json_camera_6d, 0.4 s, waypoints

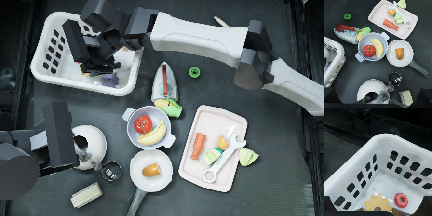R -203 -119 708, -77 36 53, -35 -93 12, 50. L -190 81 514, 56 3 83, 24 95 -20, 45. Camera 718, -1 -21 -98
{"right": {"position": [-0.203, -0.119, 0.708], "rotation": [-0.535, 0.091, -0.840, -0.353, -0.927, 0.125], "gripper": 0.050}, "left": {"position": [-0.190, 0.081, 0.514], "rotation": [0.792, -0.310, -0.526, 0.240, 0.950, -0.199], "gripper": 0.045}}

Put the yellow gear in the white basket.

{"right": {"position": [-0.211, -0.114, 0.717], "rotation": [-0.494, 0.073, -0.866, -0.386, -0.911, 0.143], "gripper": 0.022}, "left": {"position": [-0.190, 0.082, 0.514], "rotation": [0.792, -0.312, -0.525, 0.241, 0.950, -0.200], "gripper": 0.045}}
